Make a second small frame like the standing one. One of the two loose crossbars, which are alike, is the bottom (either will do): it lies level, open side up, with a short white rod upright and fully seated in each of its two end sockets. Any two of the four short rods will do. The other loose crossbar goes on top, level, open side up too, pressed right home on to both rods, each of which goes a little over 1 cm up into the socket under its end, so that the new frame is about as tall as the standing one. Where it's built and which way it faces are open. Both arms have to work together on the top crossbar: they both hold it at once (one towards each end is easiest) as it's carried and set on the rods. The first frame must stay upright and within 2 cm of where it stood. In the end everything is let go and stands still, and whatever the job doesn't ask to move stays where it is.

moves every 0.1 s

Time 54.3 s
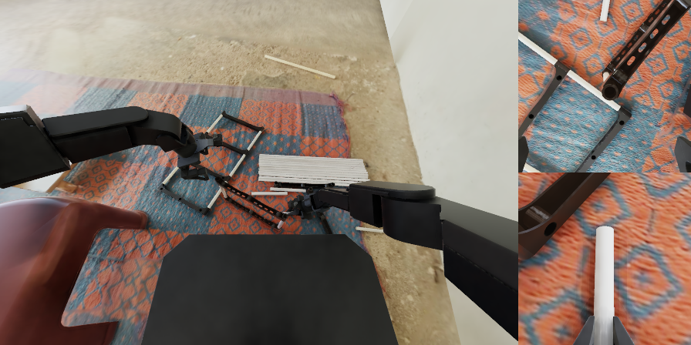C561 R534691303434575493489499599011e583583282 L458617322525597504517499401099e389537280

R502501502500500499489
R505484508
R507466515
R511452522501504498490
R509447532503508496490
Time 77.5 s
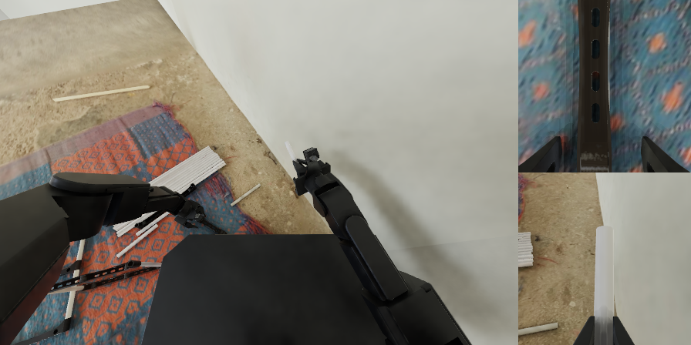C560 R527606321468537587591485539011e585603216 L433690294537591480453499412053e413572283

L500501501
L499500501
hold
L499500501500500500460
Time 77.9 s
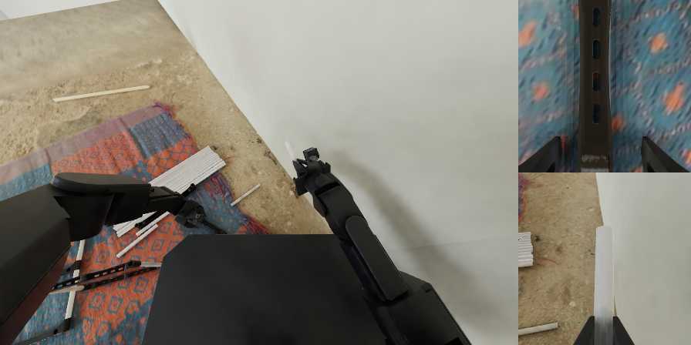C560 R527606321468537587591485539011e585603216 L433690294537591480453499412047e413572283

L499500501500500500460
L499500501500500500460
L499500502500500500480
L499500502500500500482
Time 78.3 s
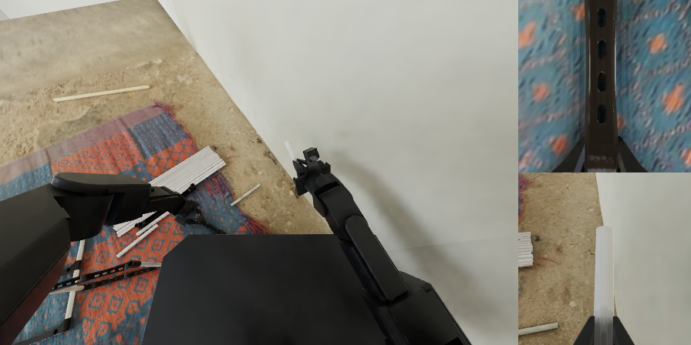C560 R527606321468537587591485539011e585603216 L433690294537591479453499412019e413572283

L499500502500500500482
L500500502500500500482
L500481505
L500461506
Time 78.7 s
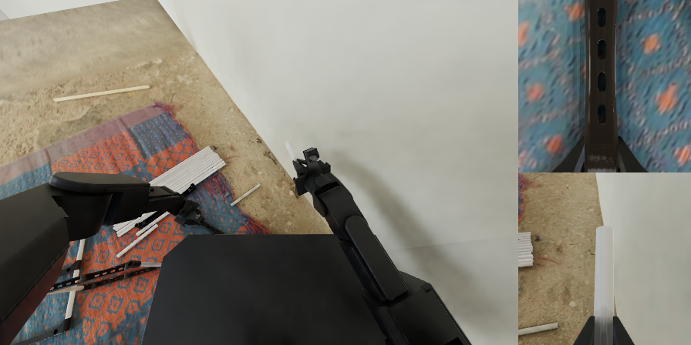C560 R528606321468537587591485539011e585603216 L433688293535591477452497412019e411570283

L500452507501493498490
L497455513503486497490
L499472505502483497490
L501484500501482497490
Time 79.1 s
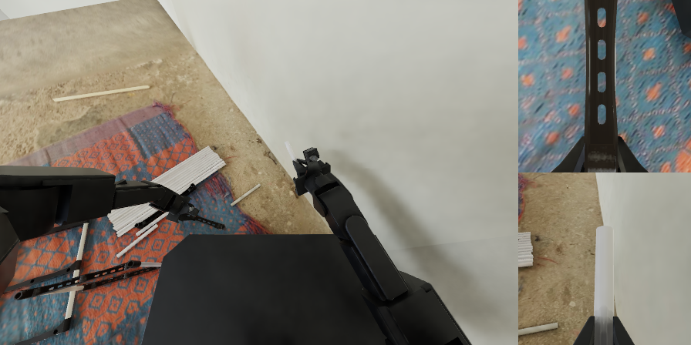C560 R527606321468537587591485539011e585603216 L431675296539591487471499404019e397560280

L499491500501481498490
L495496493499480499490
L492497492499481499490
L492495496501481499490
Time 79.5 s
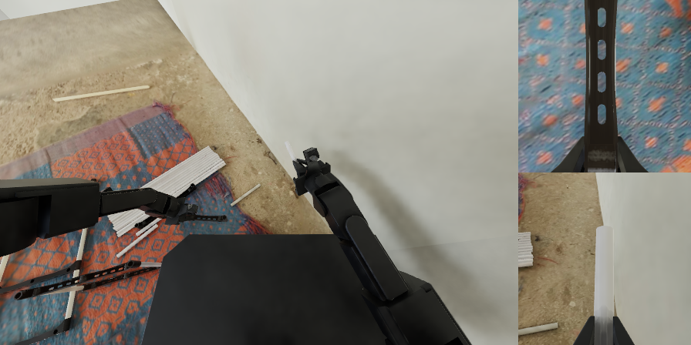C560 R527606321468537587591485539011e585603216 L430674295541591498498499400019e391559273

L493494497501480499490
L494494494500481499490
L494495494500481499490
L495494496500481499490
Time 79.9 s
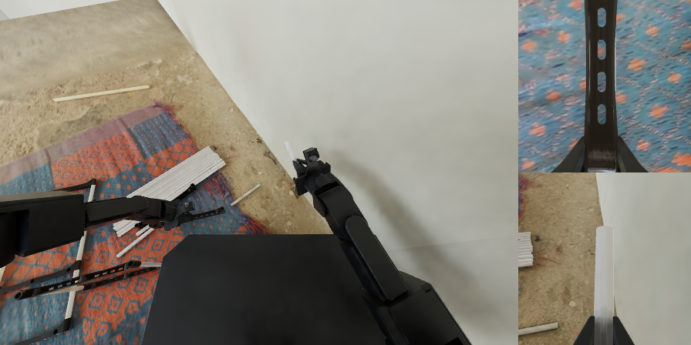C560 R527606321468537587591485539011e585603216 L428674294540591510526500404019e387560267

L496495497500489499490
L498495498500497499490
L499496501
L499495502
L500495502
L500495502
L499496502
L499496502
L499496502
L499496502
L499496502
L499496502
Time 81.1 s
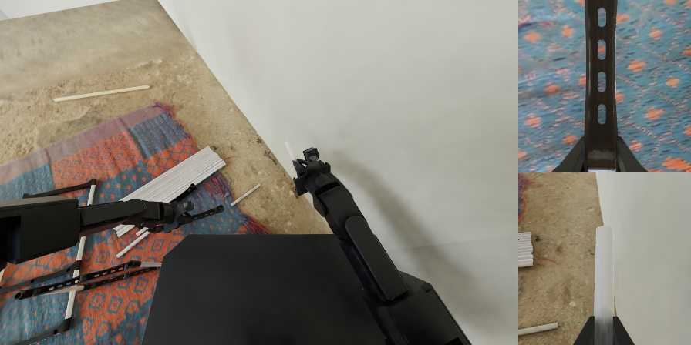C560 R527606321468537587591485539011e585603216 L428673293540591512532499405019e385560264

L498496501
L498498501
L499499502
L500499502
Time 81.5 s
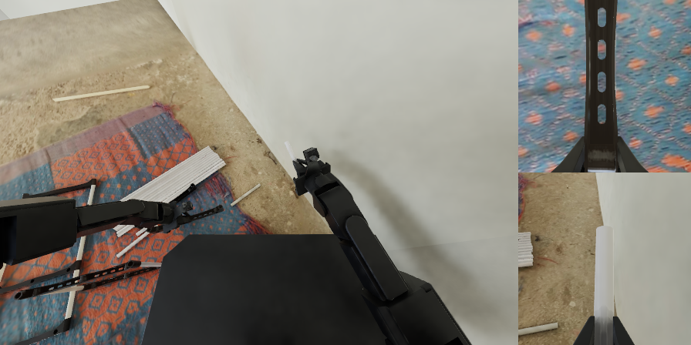C560 R527606321468537587591485539011e585603216 L427673293540591512532499405019e385559264

L500499502
L500499502
L500499502
L500499502
L500499502
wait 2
L499515502
L498527503
L497529504
L500528498
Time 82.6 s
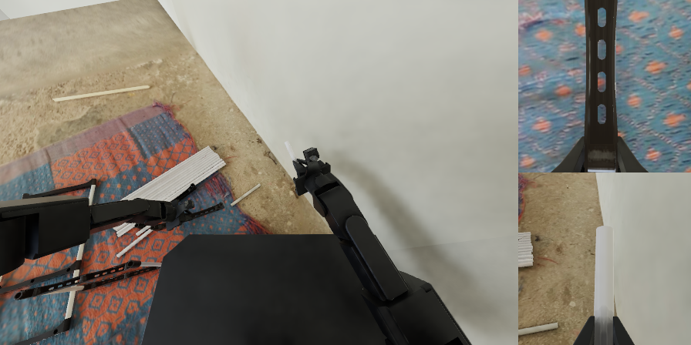C560 R527606321468537587591485539011e585603216 L427678297541590515533501406019e389563266

L498526494
L496524493
L499521494
L500519494
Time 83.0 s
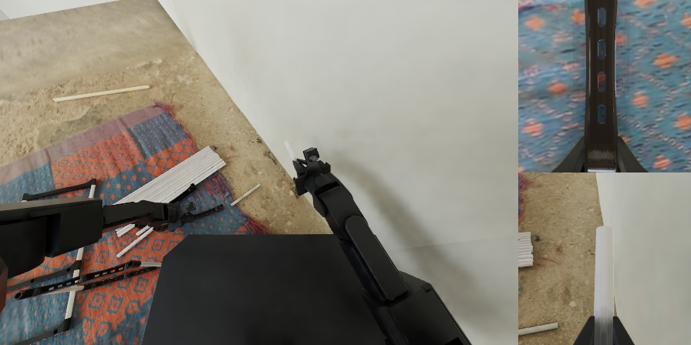C560 R527606321468537587591485539011e585603216 L426683297541590515534501406019e392567267

L501518494
L501514493
L501513493
L501513494
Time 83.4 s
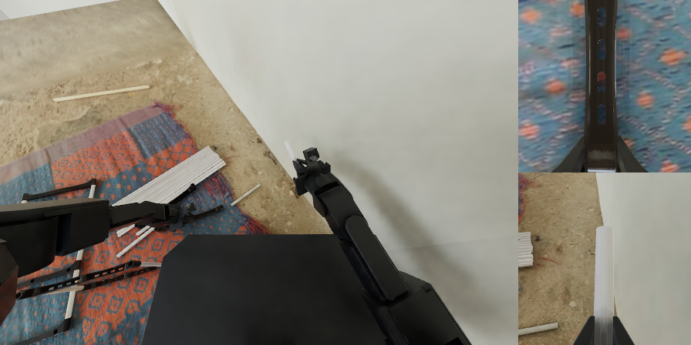C560 R527606321468537587591485539011e585603216 L425686297540590515534501406019e395569268

L502515493
L504516493
L503513493
L501510494
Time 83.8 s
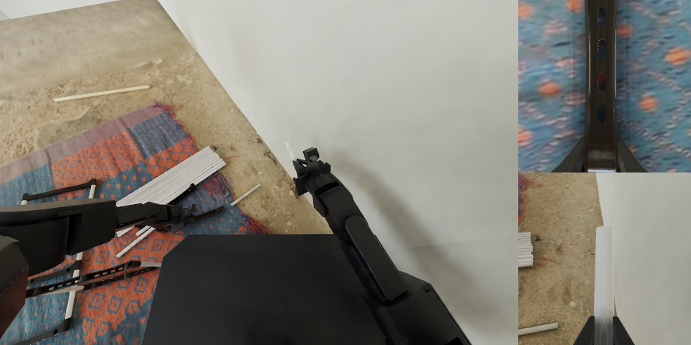C560 R527606321468537587591485539011e585603216 L426689297540590515534500406019e397571268

L501507494
L501507493
L502507493
L503507493
L502507493
L503507493
L503507493
L503507493
L503507493
